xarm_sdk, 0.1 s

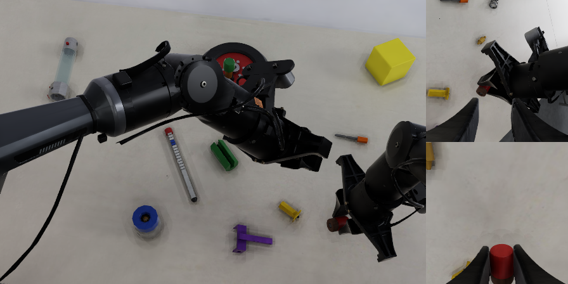R 262 -244 51, -5 16 -99, -93 -37 -2, 21. L 290 -147 197, 8 -68 -73, -37 -70 62, 29. Camera 10 -61 722, 48 7 -87, 14 -99 0
right.set_servo_cartesian([262.1, -243.7, 51.2, -179.1, 9.3, -68.2])
right.set_gripper_position(177)
left.set_servo_cartesian([290.2, -146.9, 196.6, 139.6, -17.8, -13.3])
left.set_gripper_position(247)

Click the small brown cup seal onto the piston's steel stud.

right.set_servo_cartesian([278.6, -256.8, 25.3, -180.9, 0.4, -61.9])
right.set_gripper_position(0)
left.set_servo_cartesian([290.3, -146.8, 196.5, 139.6, -17.8, -13.3])
left.set_gripper_position(238)
